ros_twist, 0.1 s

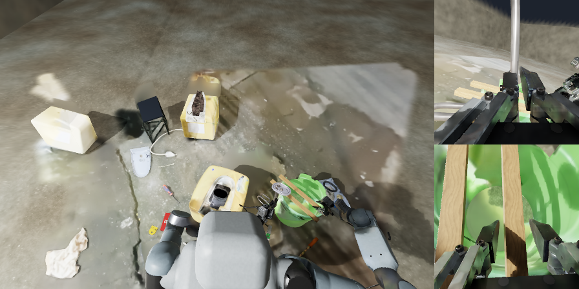R 408 -557 312, 53 27 -80, 66 -72 19, 39. L 387 -293 420, 72 -67 18, -69 -67 26, 6. Camera -57 26 1475, 62 3 -79, 4 -100 -1

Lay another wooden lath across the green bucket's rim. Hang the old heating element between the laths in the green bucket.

right_twist: {linear: {x: -0.013, y: 0.013, z: 0.139}, angular: {x: 0.00, y: 0.00, z: 0.00}}
right_gripper: {position: 0.040}
left_twist: {linear: {x: 0.000, y: 0.000, z: 0.000}, angular: {x: 0.00, y: 0.00, z: 0.00}}
left_gripper: {position: 0.000}
